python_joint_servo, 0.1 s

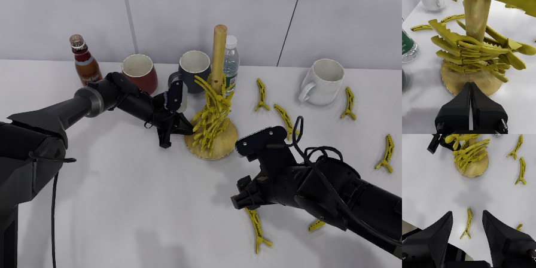R joints 46 75 -53 -15 45 27, 242 -102 147, 41 21 -89, 45 -89 0, 51. L joints -17 131 -94 -54 55 105, 431 29 20, 2 -72 -70, -100 -1 -2, 0. Camera 1 4 695, 53 0 -85, 2 -100 2
right.servo_j([0.797, 1.308, -0.919, -0.269, 0.790, 0.478])
right.gripper.move(0.051)
left.servo_j([-0.290, 2.286, -1.639, -0.951, 0.952, 1.830])
left.gripper.move(0.000)

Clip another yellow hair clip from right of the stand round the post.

right.servo_j([0.959, 1.201, -0.591, -0.503, 0.625, 0.862])
right.gripper.move(0.054)
left.servo_j([-0.291, 2.296, -1.633, -0.927, 0.942, 1.821])
